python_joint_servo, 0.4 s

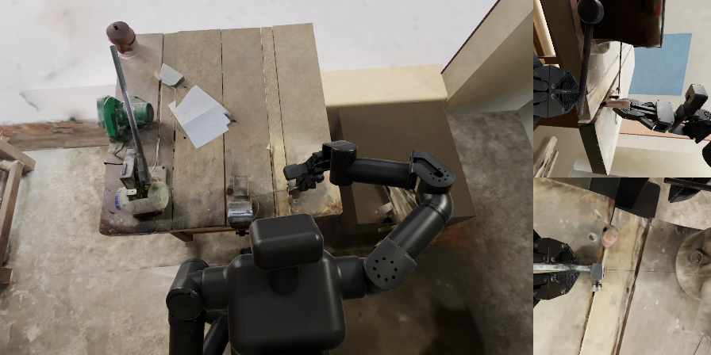R joints -89 -52 104 -122 -28 46 49, 369 -121 60, -5 25 -97, 97 23 0, 8. L joints 50 10 -17 -99 -13 -44 -3, 195 26 34, 87 -50 -6, -50 -87 0, 0. Camera -18 35 1260, 34 -2 -94, -7 -100 -1
right.servo_j([-1.551, -0.911, 1.811, -2.126, -0.491, 0.807, 0.851])
right.gripper.move(0.008)
left.servo_j([0.874, 0.174, -0.288, -1.724, -0.221, -0.765, -0.053])
left.gripper.move(0.000)

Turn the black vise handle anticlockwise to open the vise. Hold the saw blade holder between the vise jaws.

right.servo_j([-1.549, -0.911, 1.809, -2.124, -0.491, 0.804, 0.851])
right.gripper.move(0.000)
left.servo_j([1.131, 0.316, -0.302, -2.219, -0.220, -0.543, -0.007])
